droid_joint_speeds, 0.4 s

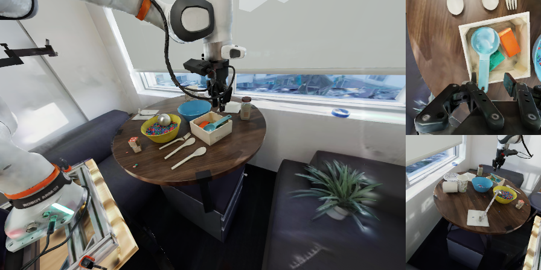R joints -7 21 -19 -96 8 116 -11, 598 -261 128, -2 0 -100, 31 95 -1, 48. Camera 215 -587 373, 52 60 -60, 70 -71 -10

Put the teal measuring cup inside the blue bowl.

[-0.01, 0.05, 0.00, 0.07, 0.02, -0.01, 0.02, 0.45]
